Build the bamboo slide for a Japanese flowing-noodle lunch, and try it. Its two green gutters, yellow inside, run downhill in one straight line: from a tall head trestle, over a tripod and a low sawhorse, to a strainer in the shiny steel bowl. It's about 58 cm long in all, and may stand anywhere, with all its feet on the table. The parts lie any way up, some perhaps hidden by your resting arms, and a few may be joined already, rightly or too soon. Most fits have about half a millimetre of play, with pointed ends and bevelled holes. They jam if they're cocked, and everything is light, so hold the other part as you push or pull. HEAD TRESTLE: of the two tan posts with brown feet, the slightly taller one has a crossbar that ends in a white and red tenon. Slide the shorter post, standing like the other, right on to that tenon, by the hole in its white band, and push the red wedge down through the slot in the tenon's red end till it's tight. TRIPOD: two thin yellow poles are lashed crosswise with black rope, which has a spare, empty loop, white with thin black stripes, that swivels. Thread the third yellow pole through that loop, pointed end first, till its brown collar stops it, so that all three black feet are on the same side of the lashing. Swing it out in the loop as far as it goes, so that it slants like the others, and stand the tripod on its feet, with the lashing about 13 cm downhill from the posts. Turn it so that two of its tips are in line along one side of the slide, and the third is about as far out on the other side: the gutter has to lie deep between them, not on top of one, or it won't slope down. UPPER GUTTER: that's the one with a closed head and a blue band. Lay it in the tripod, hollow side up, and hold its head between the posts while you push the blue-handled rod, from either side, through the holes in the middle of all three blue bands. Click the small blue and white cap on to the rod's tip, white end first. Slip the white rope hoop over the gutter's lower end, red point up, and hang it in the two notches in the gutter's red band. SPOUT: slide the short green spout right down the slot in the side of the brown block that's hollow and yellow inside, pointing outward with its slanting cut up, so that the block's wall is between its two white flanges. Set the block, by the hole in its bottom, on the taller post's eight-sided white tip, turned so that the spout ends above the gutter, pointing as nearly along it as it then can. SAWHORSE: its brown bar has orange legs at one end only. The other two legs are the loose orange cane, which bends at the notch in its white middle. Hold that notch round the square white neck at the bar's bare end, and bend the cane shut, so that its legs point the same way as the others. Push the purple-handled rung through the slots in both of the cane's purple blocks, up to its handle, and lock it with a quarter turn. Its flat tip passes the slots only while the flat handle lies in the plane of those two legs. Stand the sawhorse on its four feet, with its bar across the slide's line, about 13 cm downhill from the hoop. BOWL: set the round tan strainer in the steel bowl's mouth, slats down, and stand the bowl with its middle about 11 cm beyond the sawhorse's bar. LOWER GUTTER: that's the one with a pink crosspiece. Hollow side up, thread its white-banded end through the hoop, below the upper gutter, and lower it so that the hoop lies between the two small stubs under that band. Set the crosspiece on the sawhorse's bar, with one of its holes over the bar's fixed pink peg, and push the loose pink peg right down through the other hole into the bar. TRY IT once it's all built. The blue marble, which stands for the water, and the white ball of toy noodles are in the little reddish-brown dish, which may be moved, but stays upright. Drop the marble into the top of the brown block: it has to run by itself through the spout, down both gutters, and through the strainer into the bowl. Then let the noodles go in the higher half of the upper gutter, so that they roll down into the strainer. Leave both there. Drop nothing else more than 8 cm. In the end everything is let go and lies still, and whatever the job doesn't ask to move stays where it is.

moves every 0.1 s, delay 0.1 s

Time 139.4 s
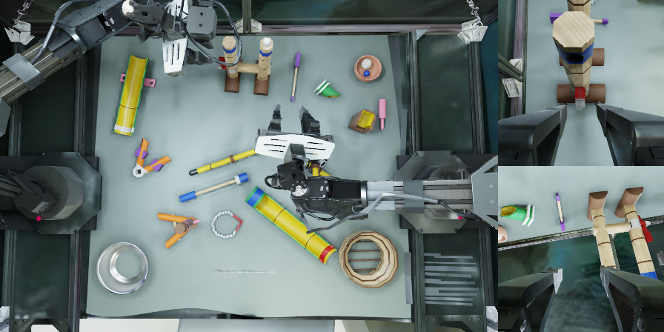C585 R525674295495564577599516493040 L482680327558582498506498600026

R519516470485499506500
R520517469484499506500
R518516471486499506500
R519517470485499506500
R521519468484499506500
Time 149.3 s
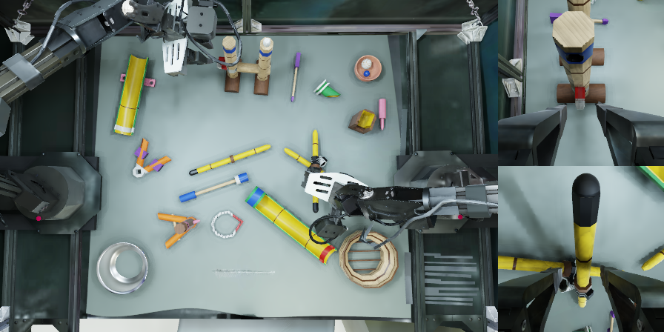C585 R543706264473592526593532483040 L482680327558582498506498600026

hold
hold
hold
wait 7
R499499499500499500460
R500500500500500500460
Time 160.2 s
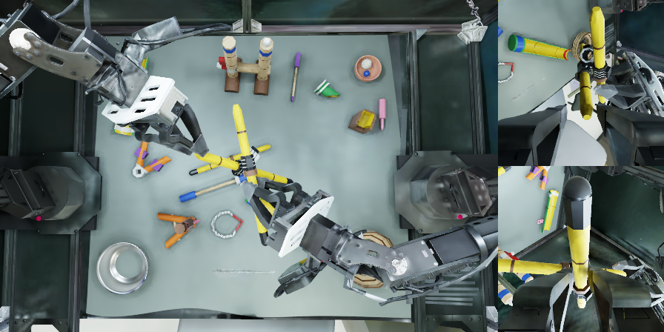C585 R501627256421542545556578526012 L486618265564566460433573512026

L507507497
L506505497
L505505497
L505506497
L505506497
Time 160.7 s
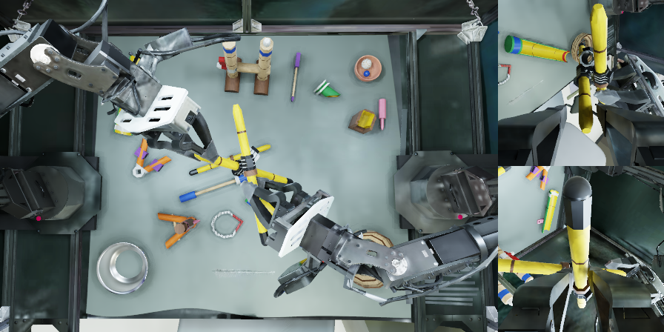C585 R501627256421542545556578526012 L488620263564566460432573512026

L505505497
L506505497
L504503498
L502502499
hold
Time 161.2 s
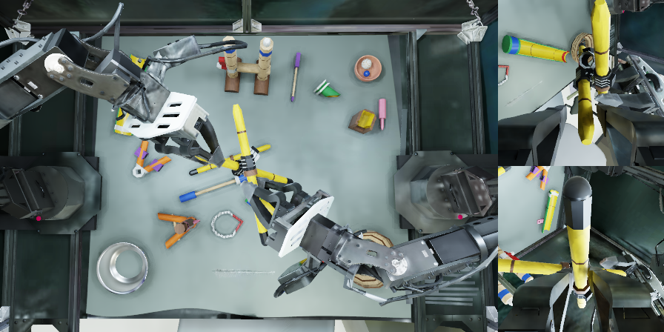C585 R501627256421542545556578526012 L490622262564566460432573512026

hold
hold
hold
hold
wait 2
L500499500500500500474
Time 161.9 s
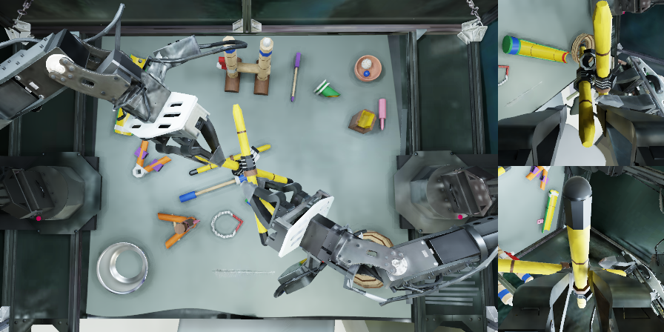C585 R501627256421542545556578526012 L490622262564566461432573511026

L500499500500500500474
L499500501500500500487
L499500501500500500488
L499500501501500500488
L499500501501500500488
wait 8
R500499500
R501497500
R501498499500500500517
R501498500500500500517
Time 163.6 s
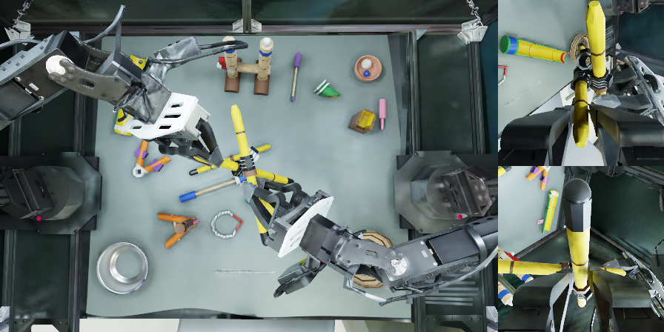C585 R501627256421542545557578526014 L491622262565566461433573511013

R500498498500500500514
L501497499
R500500498 L501497499
R499500497 L501498499
R499500497
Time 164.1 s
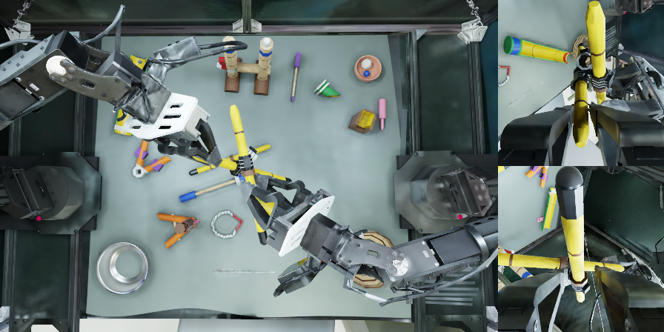C585 R501626257421542546557578526028 L490622262564566461432572512013

R499501497
R499501497
R500502497
R500502497
R500502497
R500502497
R500502497
R500502498
R500502499
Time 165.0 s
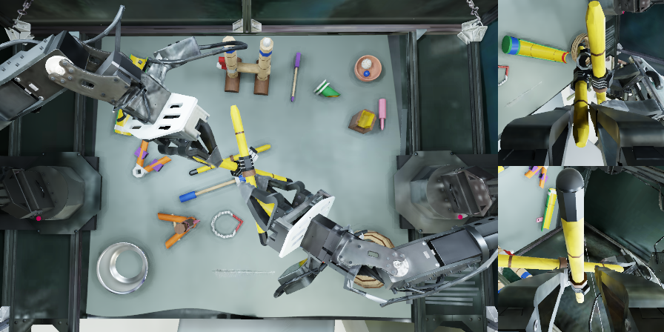C585 R501626256421542545556578526028 L490622262564566461432573511013

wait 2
R508496495
R516492489
R523488486
R525488485
R522481492502500498500
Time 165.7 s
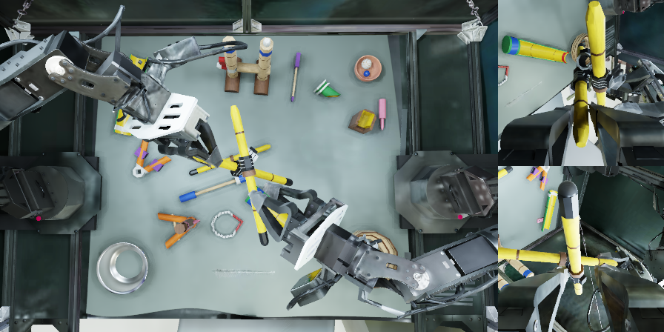C585 R507621252421541545556579526028 L490622262564566461432573511013

R518474497504501496500
R513458506506502494512
R510447513508503493512
R507447523506507493507
R505452530503510494500
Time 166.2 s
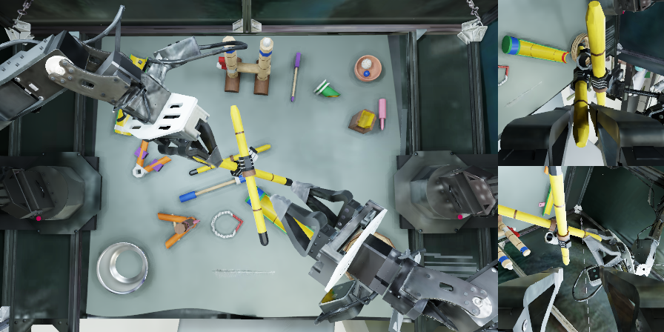C585 R513604254426544551564570533040 L490622262564566461432573511013

R501464538498514497500
R498475541496516501500
R497485534496514502500
R497489535496515504500
R496491537495516506500
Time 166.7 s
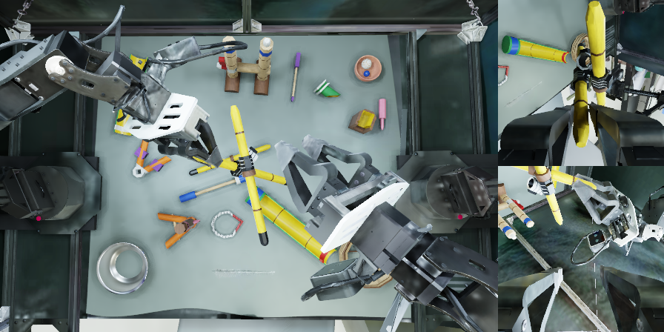C585 R514592269437546563569571517040 L490622262564566461432573511013

R497494531496513505500
R497496534496514506500
R497495536495516508500
R498497530496513506500
R500497533497514506500
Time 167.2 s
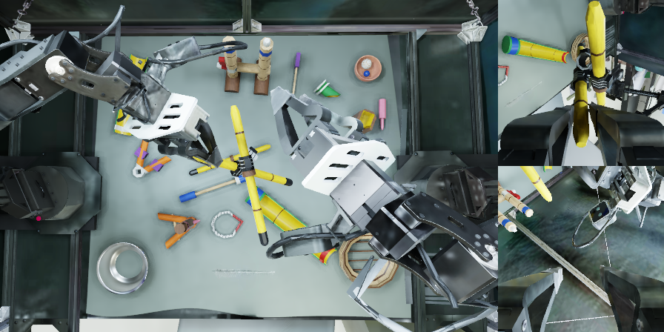C585 R513590283447546571563577498040 L490622262564566461432573512013

R500497536496516509500
R500498529497513507500
R502499534498514507500
R502499536497515509500
R503498530498512507500
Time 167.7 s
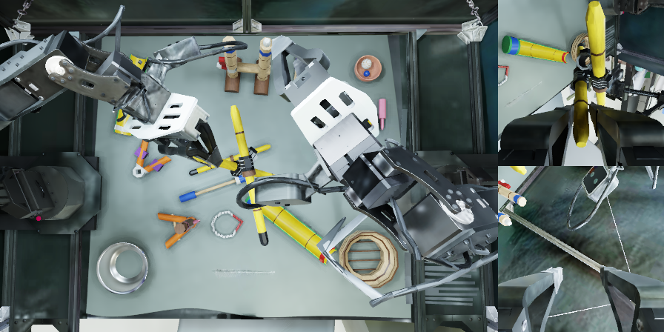C585 R513589296457544579551584481040 L490622262564566461432573512013

R505498533498514508500
R505498536498516510500
R504500530498512508500
R507500534499513508500
R508500537498515510500
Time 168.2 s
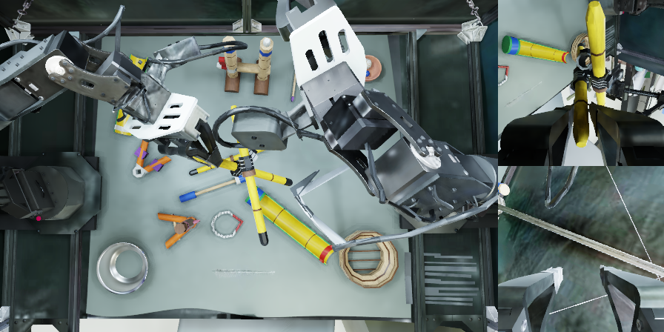C585 R515589307467543584539588471040 L490622262564566461432573512013

R505501529499512508500
R509502534499513508500
R509504536498514510500
R508503531499512509500
R510505535498513509500
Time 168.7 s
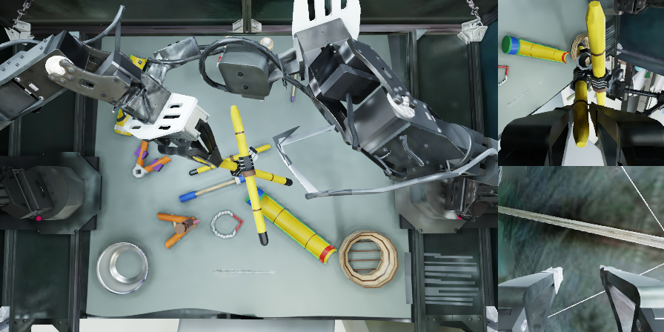C585 R518591322479542588519590462040 L490622262564566461432573512013

R509508536498513510500
R508509533498512509500
R509513534497512509500
R508517534495512509500
R507518533495511509500
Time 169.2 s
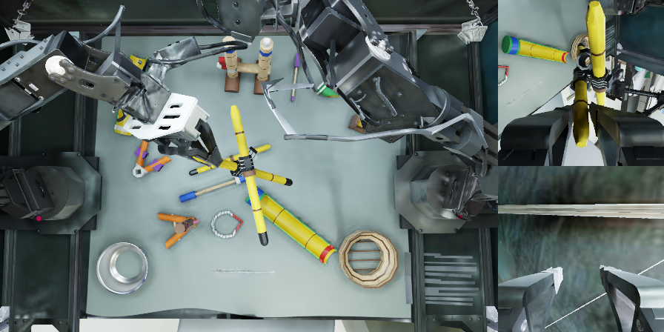C585 R520597334488544589503590456040 L490622262564566461432573512013

R506523531493509508500
R503529527492507508500
R501532525491506508500
R496536518489504506500
R493541511487502503500
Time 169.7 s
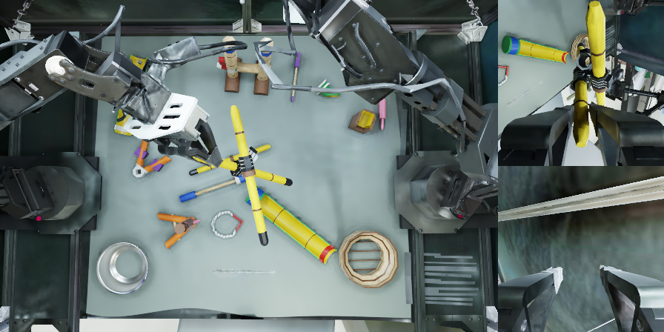C585 R521609344491554584489583445040 L490622262564566461432573512013

R491543507487500503500
R490541499487498502500
R489541495486496502500
R488540491486496501500
R487537486486494501500
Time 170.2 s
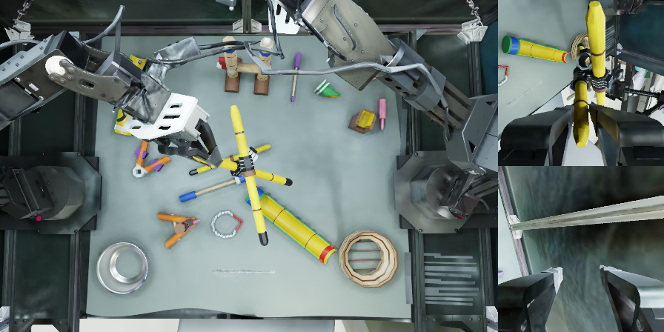C585 R515627343486570570490570429040 L490622262564566461432573512013

R487536483486493500500
R488534481487493500500
R488532478488493500500
R488532475487492499500
R487529473487492500500
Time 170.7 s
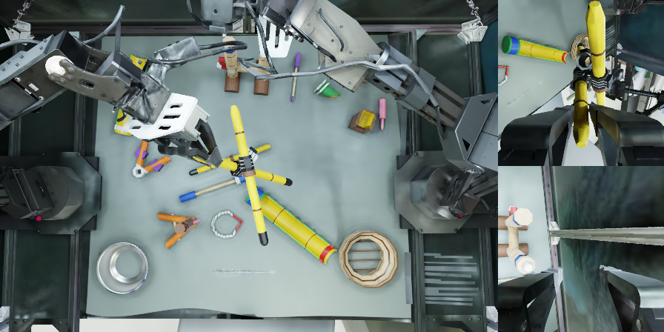C585 R509641334480582554499555416040 L490622262564566461432573512013

R487528470488491500500
R487528467487491501500
R487527467487491501500
R488524466487492502500
R489523466488492502500
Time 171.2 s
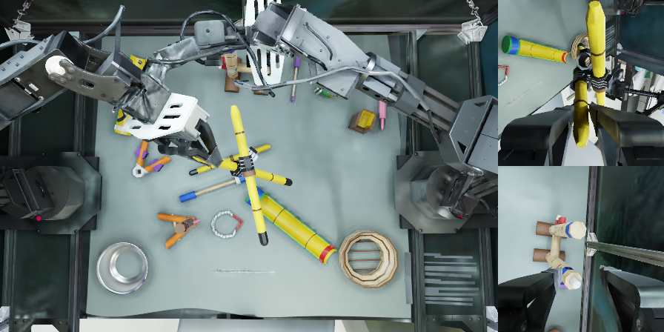C585 R503654322474590534510538408040 L490622262564566461432573512013

R489523464488492502500
R493514476491495502500
R494512475491495502500
R493516471490494503500
R491520465489493503500
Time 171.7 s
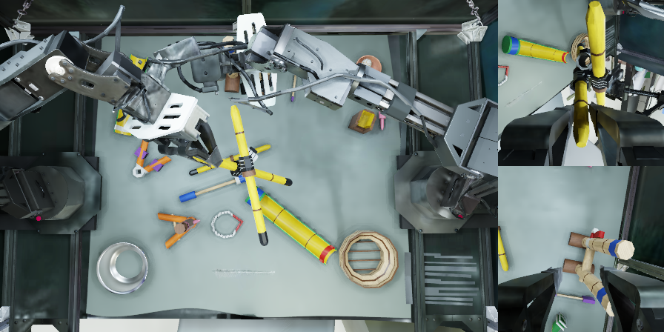C585 R499664310471594518518524405040 L490622262564566461432573512013

R493513473492495502500
R494511473492495503500
R493515471491495503500
R492519465489495504500
R494512473492496503500
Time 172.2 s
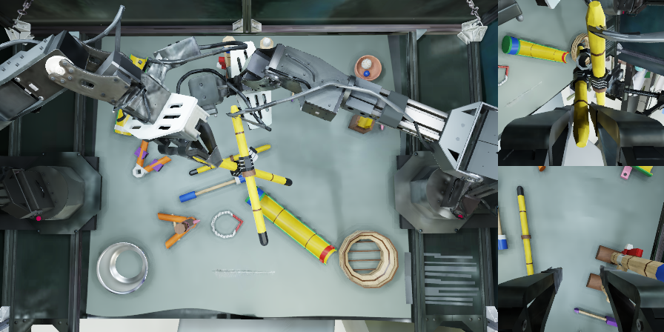C585 R496672298467594503525512404040 L490622262564566461432573512013

R493514474493497504500
R493519472492497504500
R491523468491496504500
R494516476494497503500
R494520477495498503500
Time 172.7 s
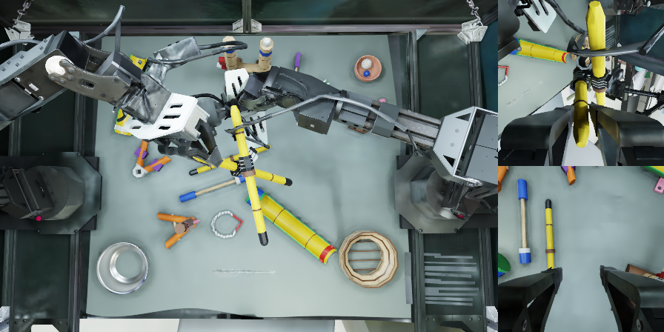C585 R492680286462592491530503405040 L490622262564566461432573512013

R493525476495498504500
R491532472495498504500
R494522479496499503500
R496523480497499503500
R497525483498500503500
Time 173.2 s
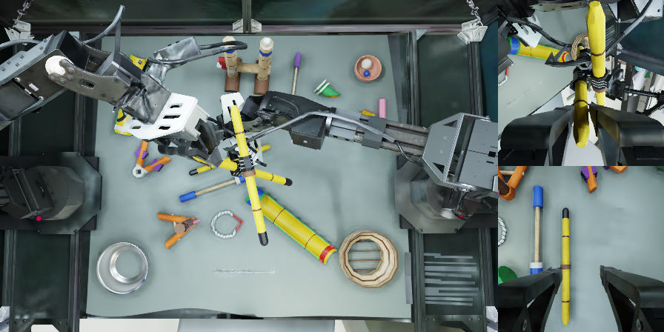C585 R489689278458590486533501406040 L490622262564566461432573512013

R497527483498500503500
R497523483
R499514488
R499513492
R498512494
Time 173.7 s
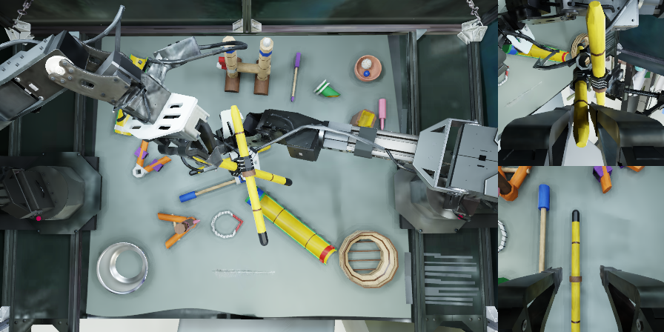C585 R487698273456588485533501406040 L490622262564566461432573512013

R498512495
R499511494499500501500
R498509495
R499509495
R499509495
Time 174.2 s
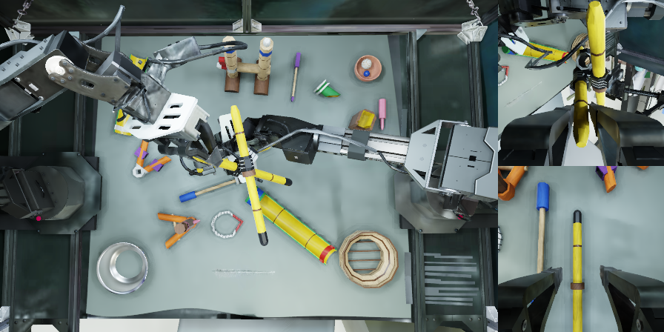C585 R486702271455588485533502406040 L490622262564566461432573512013

R500508495
R501506496
R501503497
R502502498
R502502498
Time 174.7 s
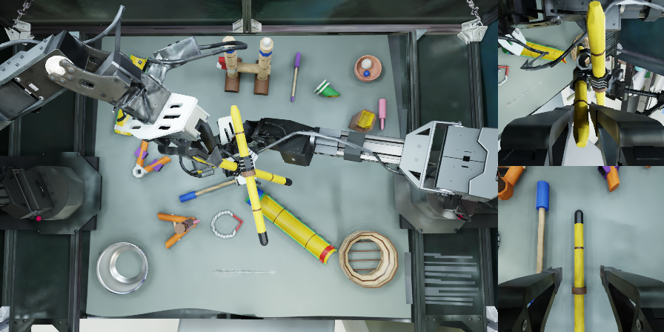C585 R485704270455588485533501406040 L490622262564566461432573512013

R502501498
R502501498
R502502498
R502501498
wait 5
R497506499
R493512498
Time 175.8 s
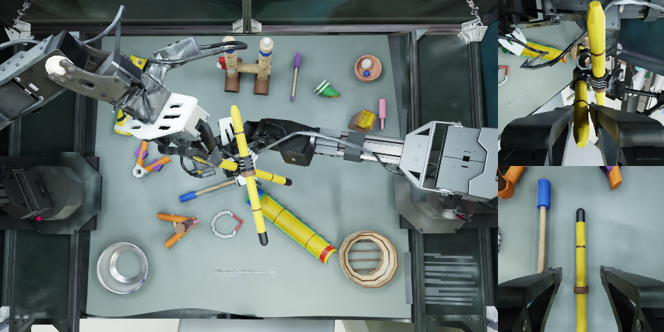C585 R485705270455588485533501406040 L490622262564566461432573512013

R494512498
R492509499
R490507499
R490507499
R492503499
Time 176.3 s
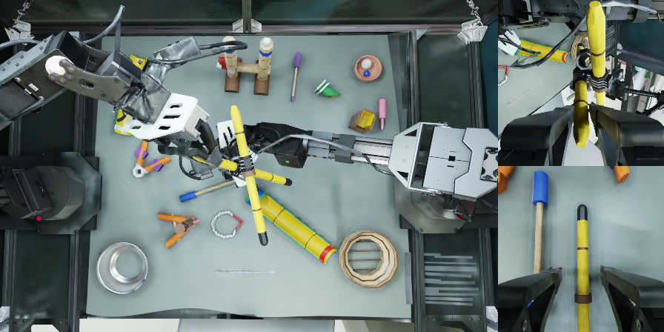C585 R484711269456588484533500406040 L490622262564566461432573512013

R493502500
R492502500
R492502501
R492502500
R492503500
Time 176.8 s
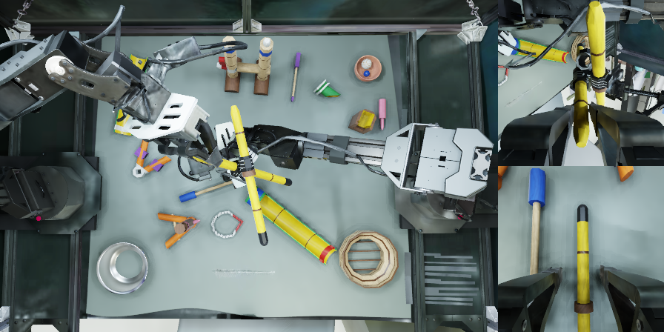C585 R483713269456588484533500406040 L490622262564566461432573512013

R493502500
R494499501
R496499501
R496499500
R497499500
R497499501
R496498501
R496498501
R497499500
R497499501
R497499501
R497499501
R497499501
R497499501
R497499501
R497499501
R497499501
R497499500
R498499501
R498499500
R498499500
R498499500
R498499500
R498499500
R497498501
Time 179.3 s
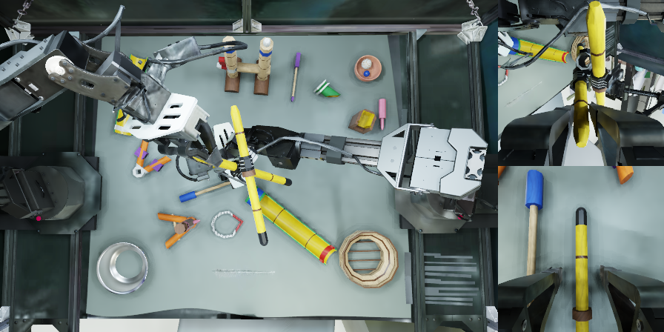C585 R481714268455588485533500406040 L490622262564566461432573512013

hold
hold
hold
hold
R500499501500499500460
R500500500500499500460
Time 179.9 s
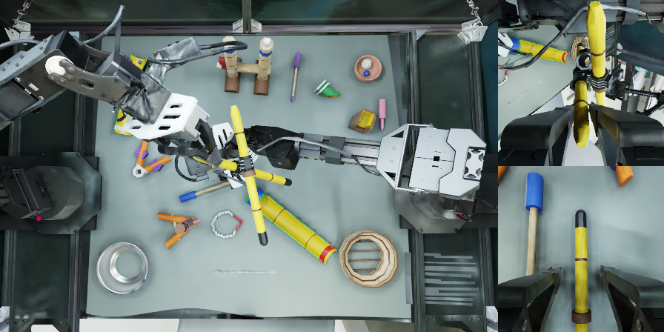C585 R481713268455588484534501406026 L490622262564566461432573512013

R501500501500500500474
R501500501500500500488
R500500501499500500488
R500500501500500500488
hold
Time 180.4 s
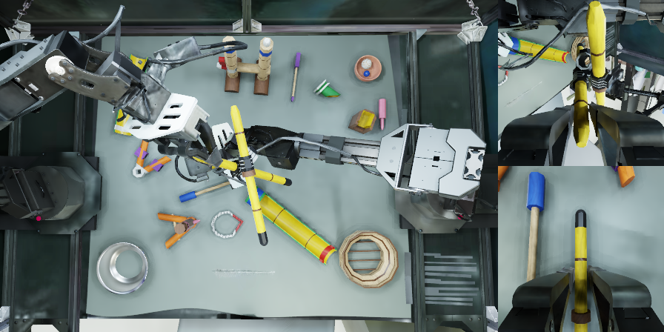C585 R481713268455588484535501406012 L490622262564566461432573512013

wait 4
R502488502
R503477503
R514472508499500497490
R524469515498500495490
R523477516498500495490
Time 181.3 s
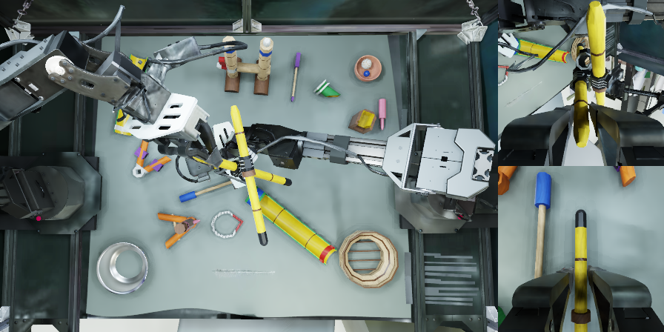C585 R485708269459590483536498407013 L490622262564566461432573512013

R529483517498500494490
R536488515498499492490
R541488515497499490490
R530490511498499493490
R532490511497499493490
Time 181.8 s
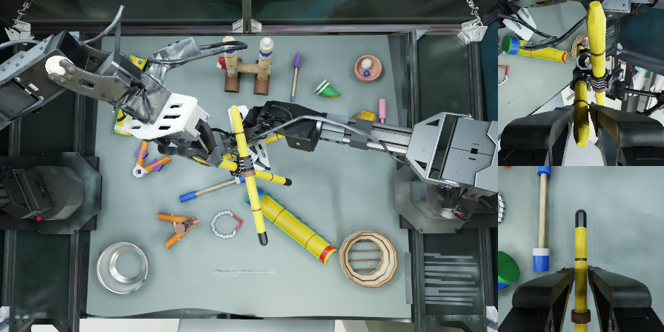C585 R497703276470593480536491407013 L490622262564566461432573512013

R536489509497498493490
R542487510496498491490
R532490509497500494490
R533489507497499494490
R537488505496499493490
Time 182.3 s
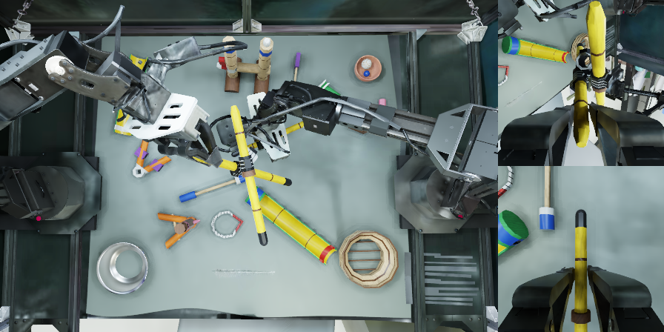C585 R510699280479595475536484408013 L490622262564566461432573512013

R543486505495498491490
R533490505496499493490
R533489503496499493490
R536486501495499493490
R542482500494498492490
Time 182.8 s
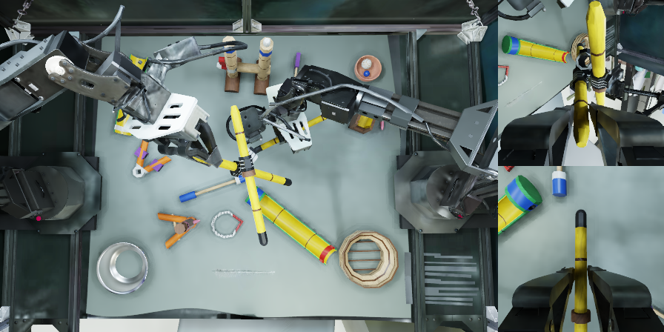C585 R526692282491595469536474410013 L490622262564566461432573512013

R532488501495499494490
R531486498495498494490
R534482495494497494490
R539477494493497493490
R529484497495499495490
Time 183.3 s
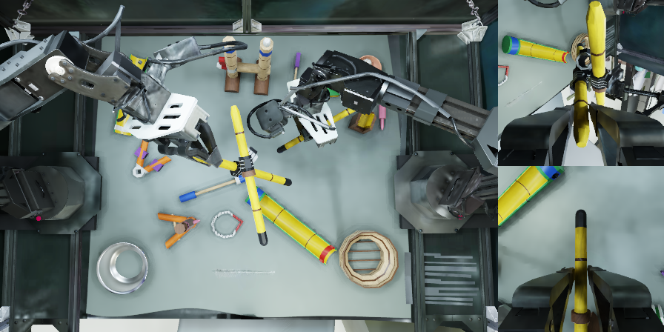C585 R538685282499593463536466413013 L490622262564566461432573512013

R526481494495498496490 L499506506504503501490
R526476491494496496490 L499511511508505502490
R529469489493495496490 L499515517511506503490
R520479493495497497490 L501510514508503502490
R512475491496496500490 L501510514508504502490
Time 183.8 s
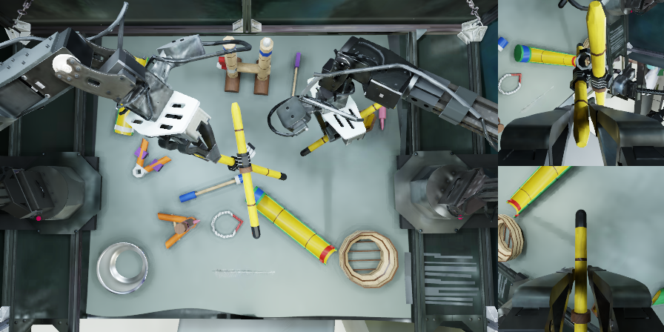C585 R548675280506590457537458417013 L489626265560571464432569522013

R508468488496495502490 L501511516510505502490
R508460487496493503490 L500514519512506503490
R506471489497495502490 L501510514509504502490
R502472488497494503490 L500510515509504502490
R498468485497493504490 L500511517510505502490
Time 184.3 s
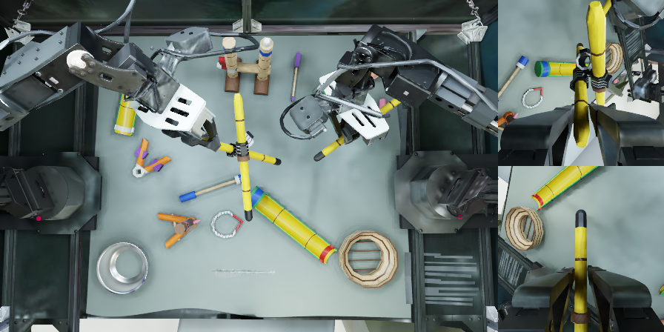C585 R550663277506589455543457421013 L489631270555577469432563537013

R497462481498491505490 L500514519512505503490
R498472485498493504490 L501510515509503502490
R497473484498493505490 L501509515509504502490
R496469482499492506490 L501512516510505502490
R495463479499491508490 L500514518512506503490
